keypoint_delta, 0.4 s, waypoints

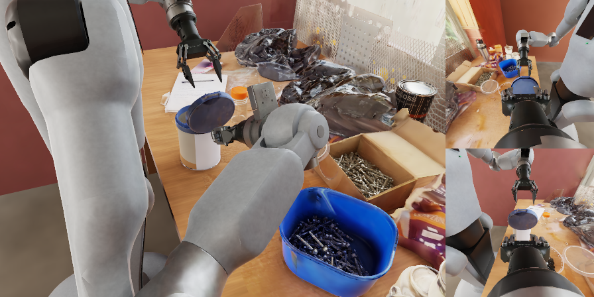R 0 450 666, -38 51 78, 90 0 43, 52. L -38 376 775, 35 59 -72, -90 -1 -44, 73. Camera 653, 0 60 80, 100 0 0

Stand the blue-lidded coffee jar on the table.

R498477506515520491494520483 L506481506476566570459565558
